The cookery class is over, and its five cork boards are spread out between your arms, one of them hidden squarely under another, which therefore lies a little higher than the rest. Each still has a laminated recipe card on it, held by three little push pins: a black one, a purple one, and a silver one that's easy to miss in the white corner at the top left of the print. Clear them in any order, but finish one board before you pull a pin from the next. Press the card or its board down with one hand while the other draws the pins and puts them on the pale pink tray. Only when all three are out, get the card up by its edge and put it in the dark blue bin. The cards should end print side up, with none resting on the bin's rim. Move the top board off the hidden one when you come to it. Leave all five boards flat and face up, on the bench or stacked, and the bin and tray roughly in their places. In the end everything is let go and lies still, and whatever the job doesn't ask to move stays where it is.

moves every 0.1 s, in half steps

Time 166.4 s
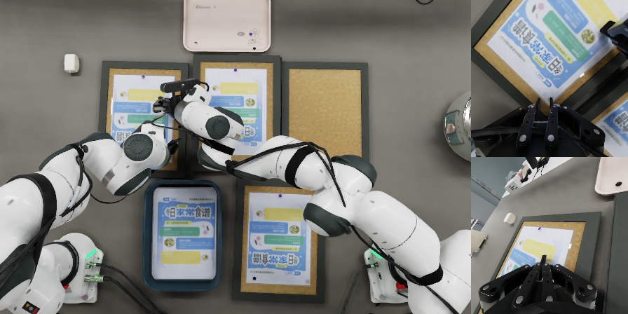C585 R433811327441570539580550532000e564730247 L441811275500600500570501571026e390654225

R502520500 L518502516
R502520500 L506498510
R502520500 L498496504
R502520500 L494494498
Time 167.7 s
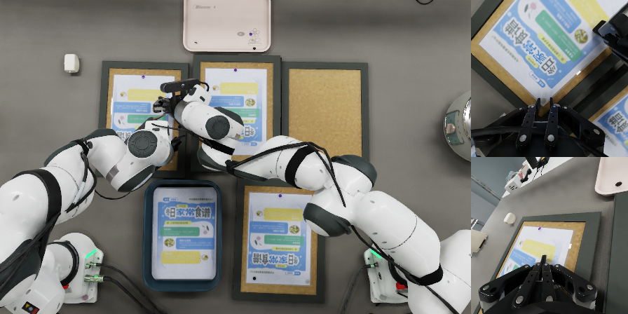C585 R433811327441570539580550532000e564730247 L443811278500600500570500571026e391655226

R502520500 L496498494
R502520500 L498500496
R502520500
R502520500
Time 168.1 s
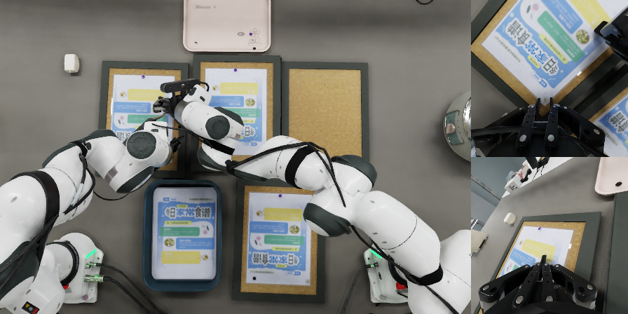C585 R433811327441570539580550532000e564730247 L442811277500600500570500571026e391655226

R502520500
R502520500
R502520500 L502502500
R502520500 L500502500
R502520500
R502520500 L498502498
R502520500 L496502498
R502520500 L494504498
R502520500 L494504498
R502520500 L494504498
R502520500 L494504500
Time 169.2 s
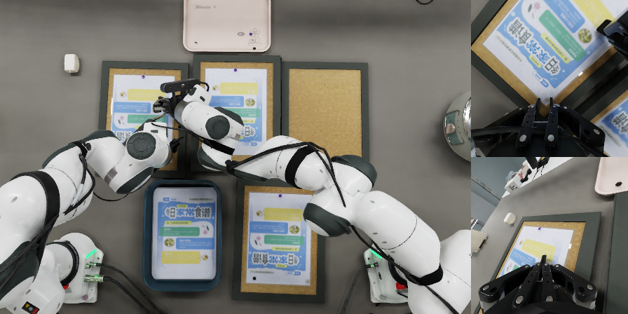C585 R433811327441570539580550532000e564730247 L441811276499600500571501571026e391655226

R502520500 L494506500
R502520500 L496506502
R502520500 L498506504
R502520500 L498508504
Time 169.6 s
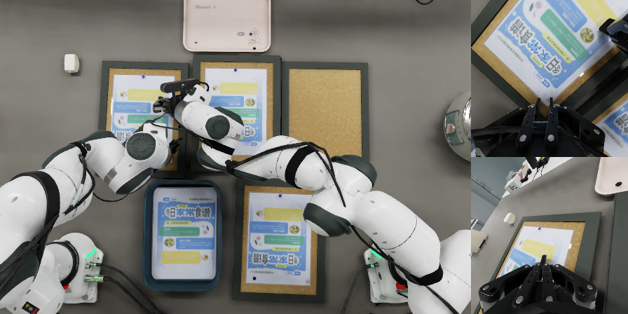C585 R433811327441570539580550532000e564730247 L441812275499600499571501571026e391655226

R502520500 L500508506
R502520500 L500508506
R502520500 L500508506
R502520500 L500508506
R502520500 L500508506
R502520500 L500506506
R502520500 L500506506
R502520500 L500506506500498498474
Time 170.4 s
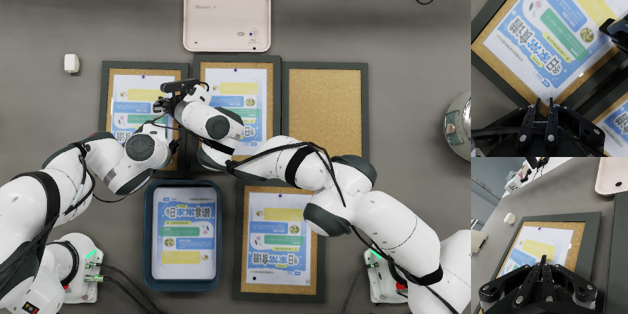C585 R433811327441570539580550532000e564730247 L441812275500600500571500571026e391655226

R502520500 L500506506498498498474
R502520500 L498506504498500500474
R502520500 L500506502498500500489
R502520500 L504504500
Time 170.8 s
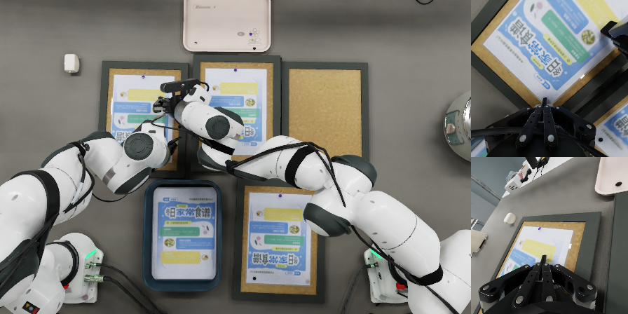C585 R433811327441570539580550532000e564730247 L440812276500600500570500572000e390655226

R502520500 L506502500
R502520500 L506502500
R502520500 L506502500
R502520500 L506502500
R502520500 L506502500
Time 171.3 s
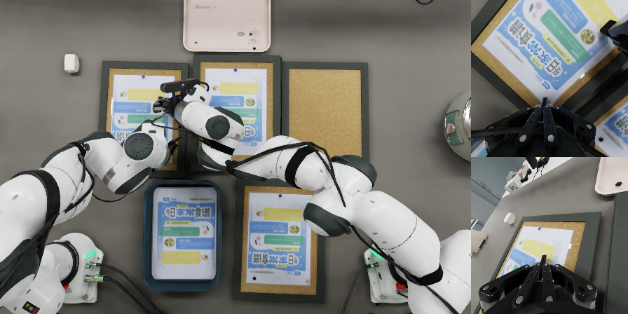C585 R433811327441570539580550532000e564730247 L440812276500600500570500571000e391655226

R502520500 L506502500
R502520500 L506502500
R502520500 L504502500
R502520500
R502520500
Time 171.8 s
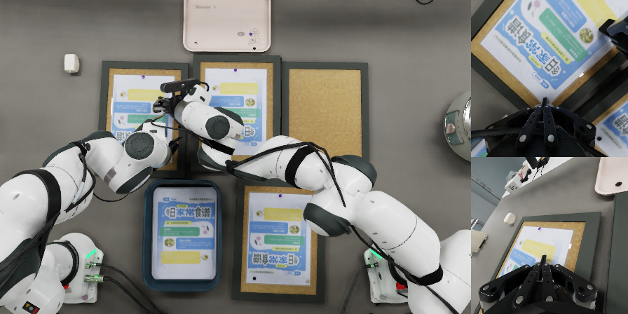C585 R433811327441570539580550532000e564730247 L441812276500600500570500571000e391655226

R502520500
R502520500
R502520500
R502520500
R502520500
R502520500
R502520500
R502520500
R502520500
R502520500 L498502498500500500526
R502520500 L498502498500500500526
R502520500 L498500498500500500526
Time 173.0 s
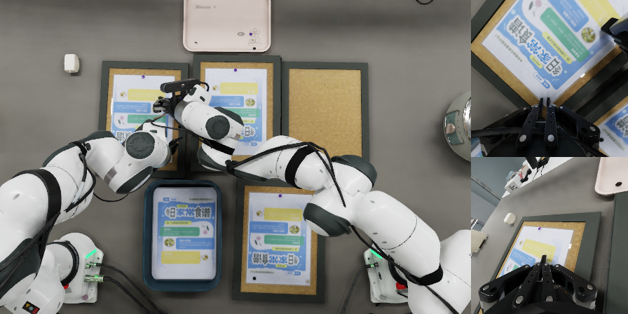C585 R433811327441570539580550532000e564730247 L441813276499600499570501571019e391655227

R502520500 L502500502502500498513
R502520500
R502520500
R502520500
R502520500
R502520500
R502520500
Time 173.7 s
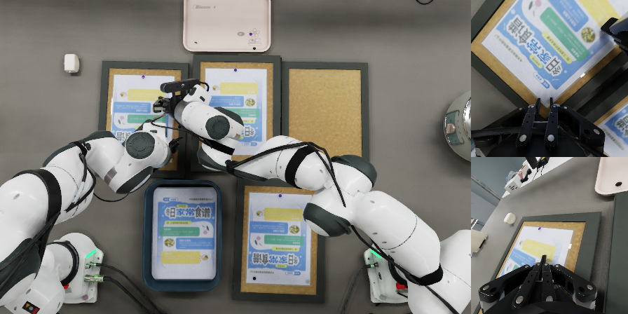C585 R433811327441570539580550532000e564730247 L441813276500600499570501571026e391655227

R502520500
R502520500
R502520500 L500490502
R502520500 L500486502
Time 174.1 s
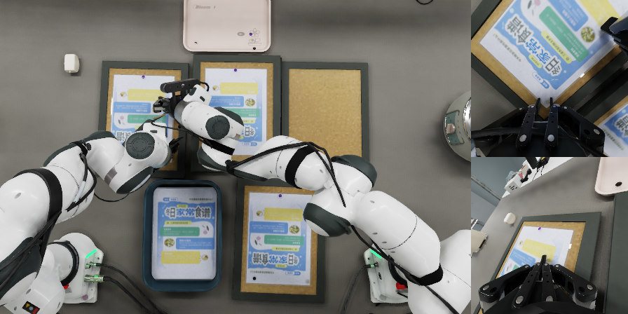C585 R433811327441570539580550532000e564730247 L441813276500600499570501571026e391655227

R502520500 L498480500
R502520500 L498476500
R502520500 L498476500
R502520500 L498476500
R502520500 L498476500
R502520500 L498476500
R502520500 L498476500
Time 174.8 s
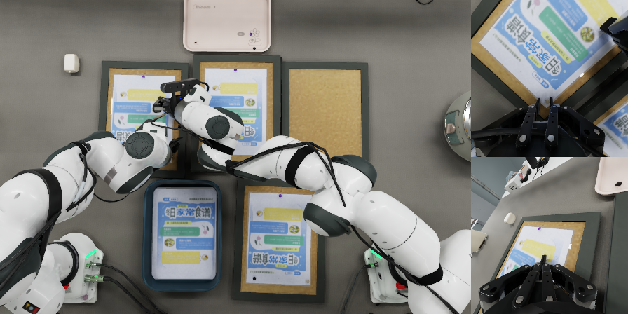C585 R433811327441570539580550532000e564730247 L441813276501600499570500571026e391655227

R502520500 L496478500
R502520500 L494482498
R502520500 L492490494
R502520500 L492498492
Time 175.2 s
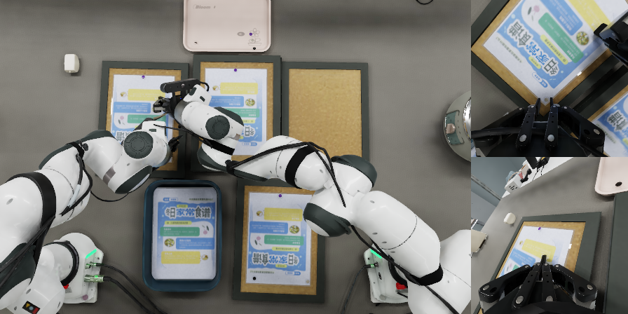C585 R433811327441570539580550532000e564730247 L441810277501600500570499571026e389654225

R502520500 L494502494
R502520500 L498504496
R502520500
R502520500
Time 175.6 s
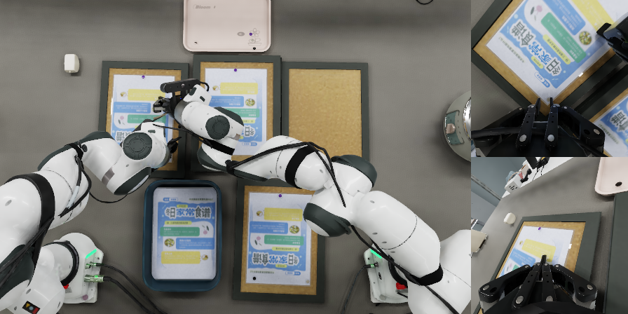C585 R433811327441570539580550532000e564730247 L440810276500600500570500571026e389654224

R502520500 L502502502
R502520500 L502502502
R502520500 L502502502
R502520500 L502502502
R502520500 L502502502
R502520500 L502502502
R502520500 L502502502
R502520500 L502502502
R502520500 L502504502
R502520500 L504504504
R502520500 L504506504
R502520500 L504506504
R502520500 L506508506
R502520500 L506510506
R502520500 L506512506
R502520500 L506514506
R502520500 L506516506
R502520500 L506518506
R502520500 L508518506
R502520500 L508520508
R502520500 L508518508
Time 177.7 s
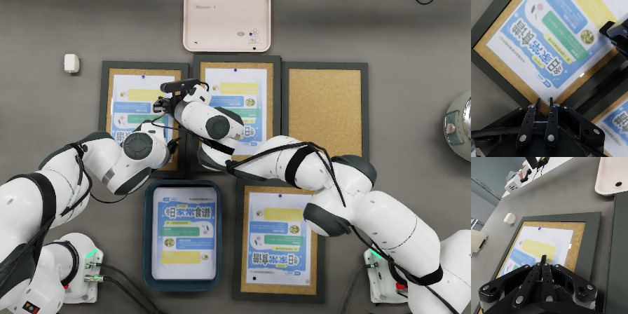C585 R433811327441570539580550532000e564730247 L440811275500600499570501571026e389654225

R502520500 L510518510
R502520500 L510516512
R502520500 L512516512
R502520500 L510516512
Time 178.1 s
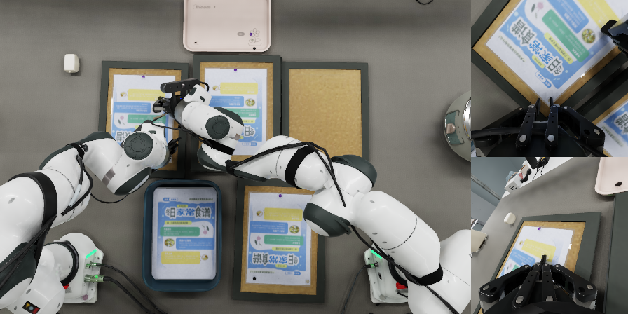C585 R433811327441570539580550532000e564730247 L440811275500600499570501571026e390654225

R502520500 L510516512
R502520500 L510518512
R502520500 L510518512
R502520500 L508516510
R502520500 L506512510
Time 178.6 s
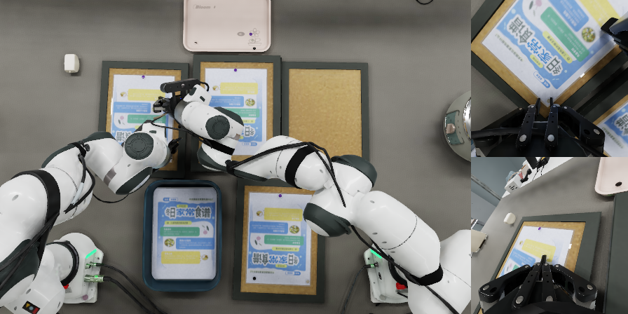C585 R433811327441570539580550532000e564730247 L441812276500600499570501571026e391655226

R502520500 L506510508
R502520500 L504510508
R502520500 L504508506
R502520500 L502506506
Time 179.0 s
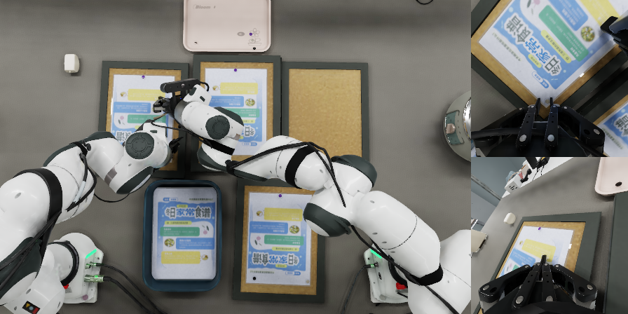C585 R433811327441570539580550532000e564730247 L441813276501600499570500571026e391655227

R502520500 L500504504500500502474
R502520500 L500504502500500502474
R502520500 L498504502500500502474
R502520500 L496506496500500502490
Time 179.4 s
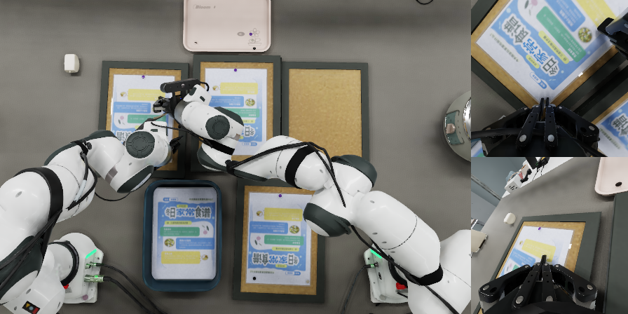C585 R433811327441570539580550532000e564731247 L442813277501600500570499571009e391656227

R502520498 L496504496500500502491
R502520498 L496504496500500502491
R502520498 L496504496500500502491
R502520498 L496504496
R502520498 L496504496
R502520498 L496504496
R502520498 L496504496
R502520498 L496504496
R502520498 L496504496
R502520498 L496504496
R502520498 L496504496
R502520498 L496504496
R502520498 L496504496
R502520498 L496504496
R502520498 L496504496
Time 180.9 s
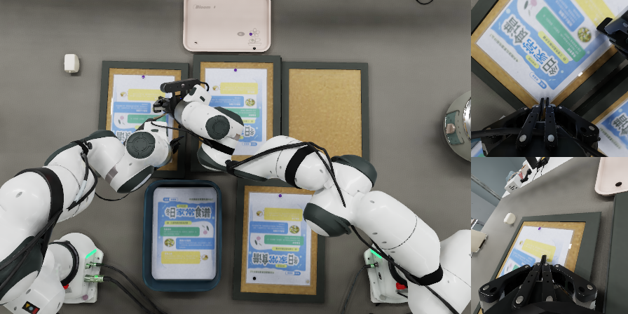C585 R433811327441570539580550532000e564731247 L442813277501600500571499571009e391656227

R502520498 L496504496
R502520498 L496504496
R502520498 L496504496
R502520498 L496504496
R502520498 L496504496
R502520498 L496492496
R502520498 L496480496
R502520498 L496462496
R502520498 L496446496
R502520498 L494428498
R502520498 L492414500
R502520498 L482398512502504498491
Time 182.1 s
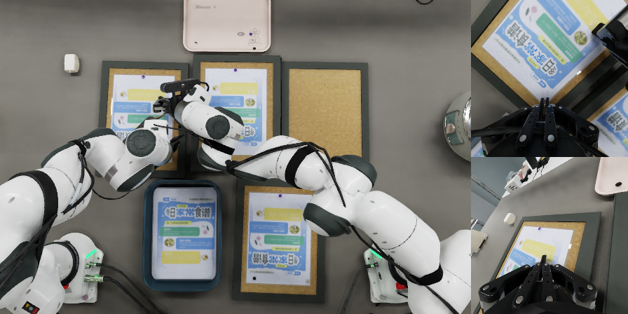C585 R433811327441570539580550532000e564731247 L442809278500600500571500570009e389654225

R502520498 L472388520502508498491
R502520498 L454400536502516498491
R502520498 L440414548502520498491
R502520498 L434428556502522496491
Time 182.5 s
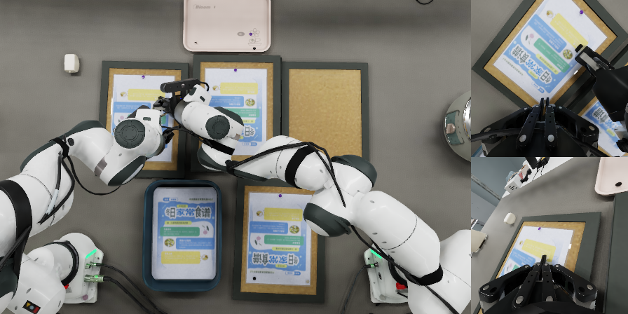C585 R433811327441570539580550532000e564731247 L437798286500600503576498565009e383650219

R502520498 L450448538500516496491
R502520498 L452458540500516498491
R502520498 L452466542500518498491
R502520498 L448466554500520498491
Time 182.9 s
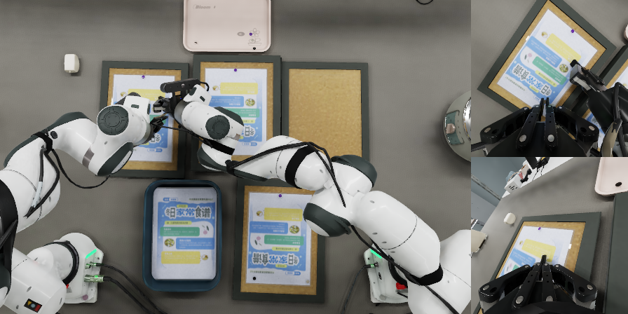C585 R433811327441570539580550532000e564731247 L430795294501600505581496558009e380650219

R502520498 L454470544500516498491
R502520498 L452474548500516498491
R502520498 L452478552500518498491
R502520498 L450482562500520496491
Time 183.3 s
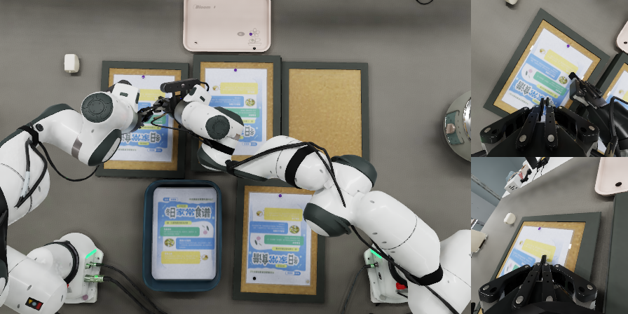C585 R433811327441570539580550532000e564731247 L422792303501600508586495551009e379650220

R502520498 L460486550498516496491
R502520498 L462490556498516496491
R502520498 L464492560500518496491
R502520498 L462492570500520496491
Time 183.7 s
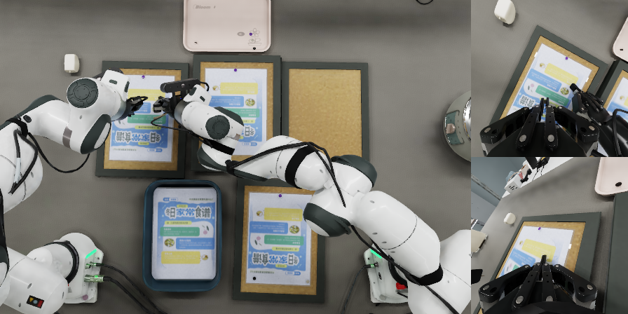C585 R433811327441570539580550532000e564731247 L414792312502600509590495543009e378651224

R502520498 L470490558500514496491
R502520498 L478490566500512494491
R502520498 L488490572502512494491
R502520498 L490490584502512494491
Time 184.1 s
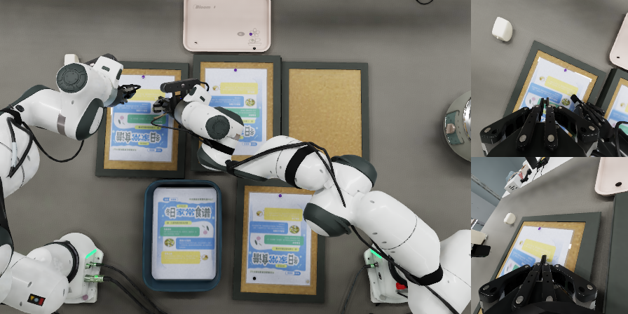C585 R433811327441570539580550532000e564731247 L409792323503599511593493537009e378653229

R502520498 L496492568500510494491
R502520498 L510492572500506492491
R502520498 L524492576500502492491
R502520498 L534490584502500490491
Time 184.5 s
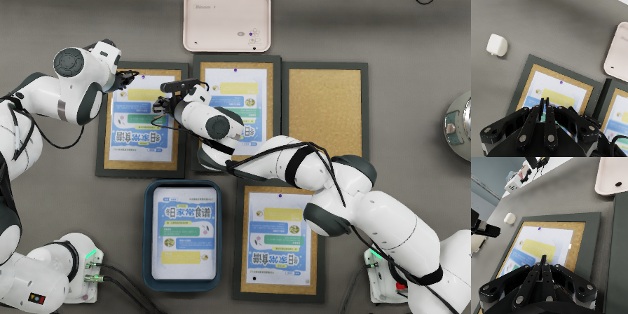C585 R433811327441570539580550532000e564731247 L408792335504599514593491535009e379657236

R502520498 L532490566500500492491
R502520498 L544490564498498490491
R502520498 L556490562498494490491
R502520498 L570486566498490488491
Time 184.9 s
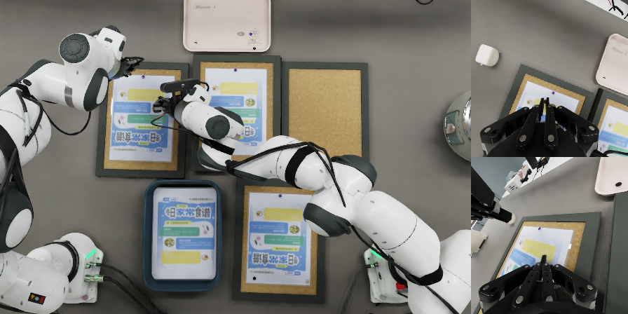C585 R433811327441570539580550532000e564731247 L412793345505599516592489536009e382661242

R502520498 L566486552498490490491
R502520498 L576486548498488490491
R502520498 L586486546498484490491
R502520498 L594486551498482488491
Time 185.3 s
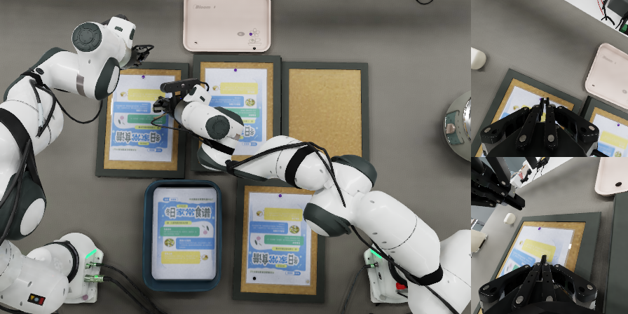C585 R433811327441570539580550532000e564731247 L421793354507598518590486541009e385666247

R502520498 L578484540496486490491
R502520498 L578486544496484490491
R502520498 L578486548496482490491
R502520498 L586484556498480488491
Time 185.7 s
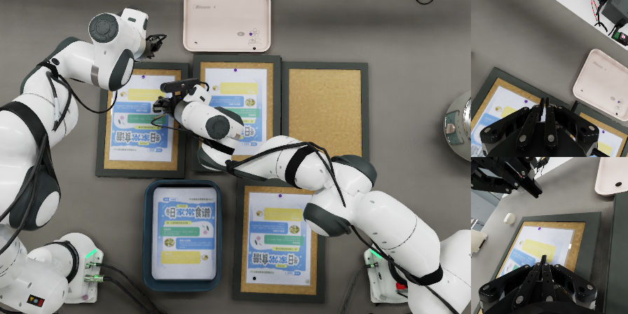C585 R433811327441570539580550532000e564731247 L431793360508598519586484548009e390671251

R502520498 L574484544498484490491
R502520498 L576488546498484490491
R502520498 L578490548498482490491
R502520498 L584488556498480490491
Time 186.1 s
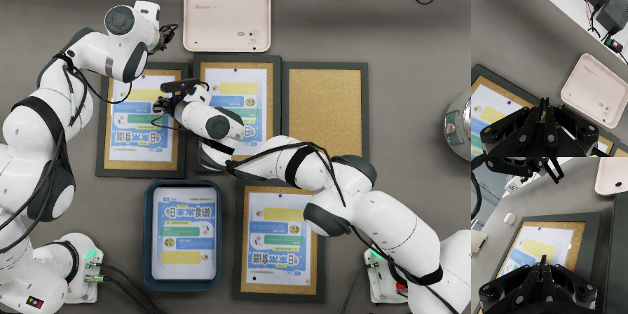C585 R433811327441570539580550532000e564731247 L441794367509597522582481554009e394677255

R502520498 L572486546496484490491
R502520498 L574492550496482490491
R502520498 L576498552498482488491
R502520498 L582502558498478488491
